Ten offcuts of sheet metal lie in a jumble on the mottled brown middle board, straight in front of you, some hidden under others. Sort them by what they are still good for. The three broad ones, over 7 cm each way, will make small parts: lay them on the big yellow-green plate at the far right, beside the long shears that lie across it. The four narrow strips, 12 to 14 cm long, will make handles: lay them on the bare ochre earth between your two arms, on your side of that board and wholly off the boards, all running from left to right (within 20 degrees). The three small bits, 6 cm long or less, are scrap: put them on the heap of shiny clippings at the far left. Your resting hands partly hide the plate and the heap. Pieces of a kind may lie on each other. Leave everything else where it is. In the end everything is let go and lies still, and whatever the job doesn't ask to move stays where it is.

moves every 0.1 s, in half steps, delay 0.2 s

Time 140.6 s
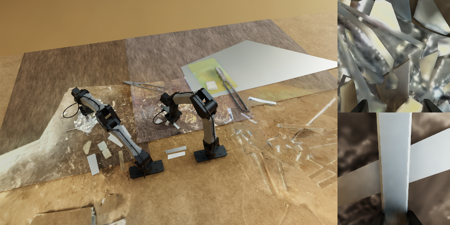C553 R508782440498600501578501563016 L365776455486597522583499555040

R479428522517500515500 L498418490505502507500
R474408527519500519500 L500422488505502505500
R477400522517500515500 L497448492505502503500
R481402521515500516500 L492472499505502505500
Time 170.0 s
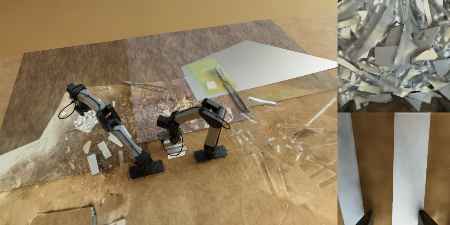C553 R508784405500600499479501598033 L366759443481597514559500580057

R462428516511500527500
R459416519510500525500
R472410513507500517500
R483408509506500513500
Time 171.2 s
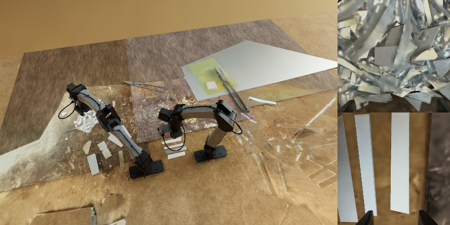C553 R507766405492600501479497598033 L366759443481597514559500580057

R489478508503500508500
R495486505
R498494502
hold
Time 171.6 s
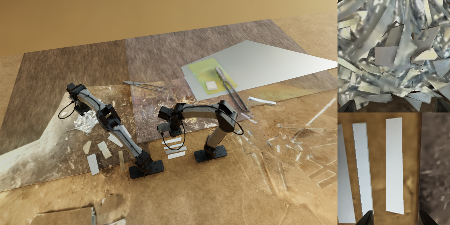C553 R506763405489599503479495598033 L366759443481597514559500580057

hold
hold
hold
hold
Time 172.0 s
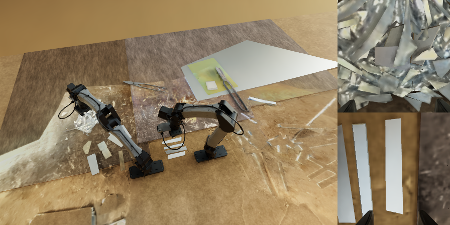C553 R505762405488599503479495598033 L366759443481597514559500580057

hold
hold
hold
hold
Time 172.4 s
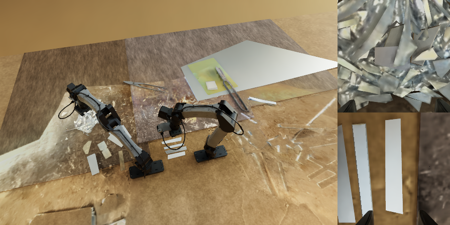C553 R505762406488599503479495598033 L366759443481597514559500580057

hold
hold
hold
hold
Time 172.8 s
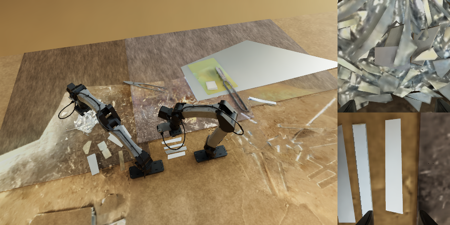C553 R505762406488599503479495598033 L366759443481597514559500580057

done
